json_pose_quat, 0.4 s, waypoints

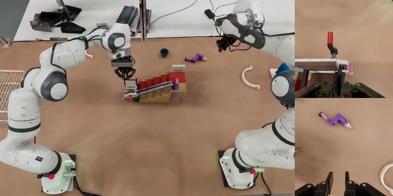R 621 -480 286, 0 1 -100, 35 -94 -1, 27. L 472 121 174, -53 3 -85, 3 100 1, 9. Camera -157 -10 1206, 44 0 -90, -2 -100 -1
{"right": {"position": [0.621, -0.480, 0.286], "rotation": [0.004, -0.984, -0.176, 0.001], "gripper": 0.027}, "left": {"position": [0.472, 0.121, 0.174], "rotation": [0.278, -0.013, -0.961, -0.010], "gripper": 0.009}}

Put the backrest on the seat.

{"right": {"gripper": 0.026}, "left": {"position": [0.473, 0.121, 0.165], "rotation": [0.275, -0.013, -0.961, -0.008], "gripper": 0.000}}
